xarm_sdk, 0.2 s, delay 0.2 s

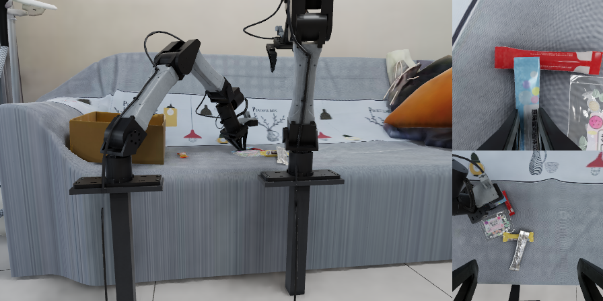R 272 -275 306, 46 -1 -89, 1 -100 2, 98. L 406 -151 14, 23 -41 -88, -88 -47 -1, 19. Camera -790 80 226, 97 -14 -18, -14 -99 0
right.set_servo_cartesian([271.9, -275.0, 306.1, 178.4, -27.7, 1.6])
right.set_gripper_position(850)
left.set_servo_cartesian([405.8, -150.9, 14.2, -179.4, -28.0, -62.4])
left.set_gripper_position(163)

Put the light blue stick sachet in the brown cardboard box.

right.set_servo_cartesian([271.8, -274.9, 306.2, 178.5, -27.7, 1.5])
left.set_servo_cartesian([390.2, -107.6, 77.7, -180.0, -27.0, -61.1])
left.set_gripper_position(120)
